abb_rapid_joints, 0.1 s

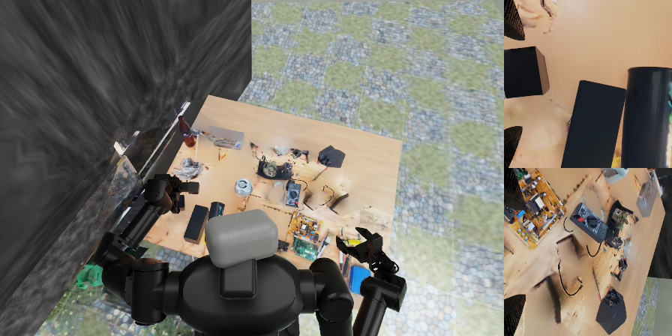R joints 39 -10 -44 -115 -6 16 59, 268 -443 175, 75 30 -58, 37 -93 0, 92. L joints -24 45 -35 -95 -39 25 -85, 437 313 120, 1 -4 -100, -100 8 -2, 92. Camera -46 -32 1394, 46 0 -89, -1 -100 0
T_ROB_R: MoveAbsJ [39.2,-10.3,-43.7,-115.3,-6.4,15.7,58.6], vmax, fine, tool0;
T_ROB_R: g_MoveTo 92.4;
T_ROB_L: MoveAbsJ [-23.9,45.0,-35.4,-94.7,-39.5,25.0,-84.6], vmax, fine, tool0;
T_ROB_L: g_MoveTo 92.4;

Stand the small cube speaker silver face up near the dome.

T_ROB_L: MoveAbsJ [-22.8,49.8,-28.7,-85.7,-24.3,11.9,-78.6], vmax, fine, tool0;
